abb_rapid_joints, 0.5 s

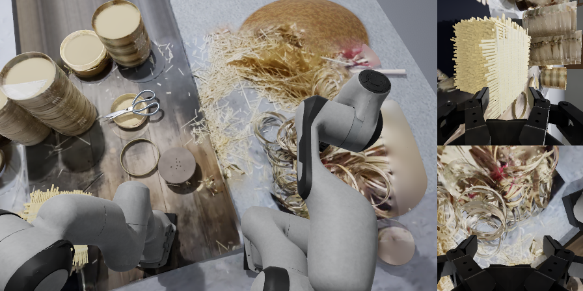R joints -14 -41 -7 -148 -6 106 50, 307 -362 703, -1 -1 -100, -92 39 1, 85. L joints 89 12 64 -132 -42 80 31, -210 514 584, 85 21 -49, 50 1 87, 51. Camera -21 -37 1541, 32 1 -95, 5 -100 0
T_ROB_R: MoveAbsJ [-13.8,-41.2,-7.4,-147.6,-5.8,106.4,50.2], vmax, fine, tool0;
T_ROB_R: g_MoveTo 84.9;
T_ROB_L: MoveAbsJ [88.7,12.3,64.4,-131.9,-41.7,80.0,31.4], vmax, fine, tool0;
T_ROB_L: g_MoveTo 51.0;

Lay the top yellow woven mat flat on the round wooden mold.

T_ROB_L: MoveAbsJ [106.4,39.2,47.7,-122.9,-52.7,61.8,47.8], vmax, fine, tool0;
T_ROB_L: g_MoveTo 51.4;
